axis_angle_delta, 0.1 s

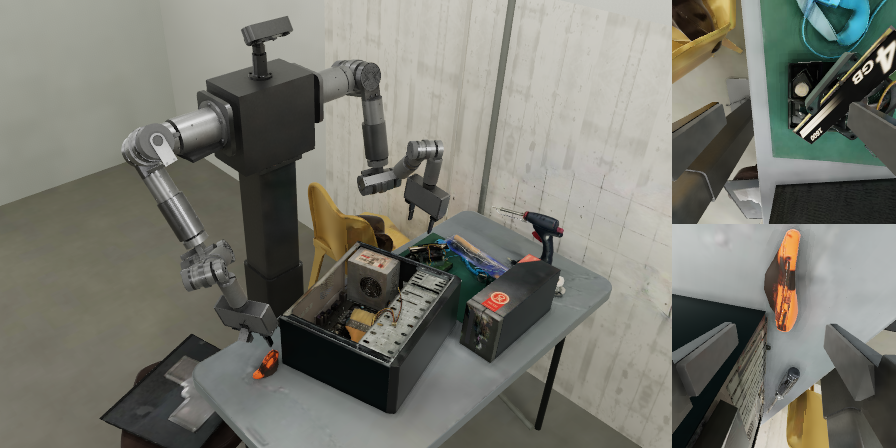R 406 -346 109, 3 29 -96, -91 -38 -15, 57. L 342 377 138, -13 -2 -99, 99 3 -13, 79. Camera 1502 -1046 1374, -61 55 -56, 67 74 0

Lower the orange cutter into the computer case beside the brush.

right position: -0.5 0.1 -2.8; rotation: 0.16 0.89 0.42 0.6; gripper: 5.7
left position: 0.0 0.0 0.0; gripper: 8.0
